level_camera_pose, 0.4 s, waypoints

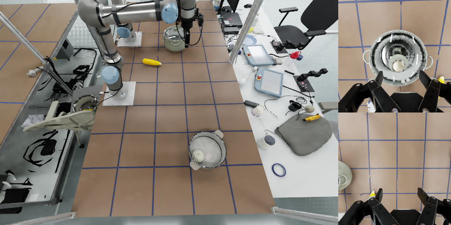R 104 624 873, 3 100 -1, 3 -2 -100, 88. L 60 762 1369, 0 100 0, 2 0 -100, 87. Camera 1005, -1 88 48, 100 1 0
R526656468503600499503498400088 L515691592500600500502500400087

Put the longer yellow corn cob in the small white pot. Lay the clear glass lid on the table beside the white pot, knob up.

L515692593500600500502500400087
